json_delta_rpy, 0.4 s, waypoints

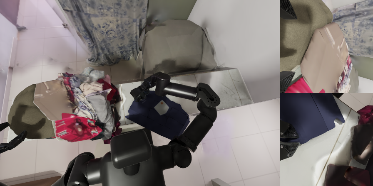R 370 -91 38, -20 36 -91, 89 45 -2, 9. L 266 545 292, 69 -43 -59, -51 -86 4, 103. Camera 152 -28 973, 27 -10 -96, -17 -98 6

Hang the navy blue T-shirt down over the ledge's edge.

{"right": {"position": {"x": -19.8, "y": -39.0, "z": 4.6}, "rotation": {"roll": 0.1, "pitch": -0.8, "yaw": -26.6}, "grip": 0.00}}
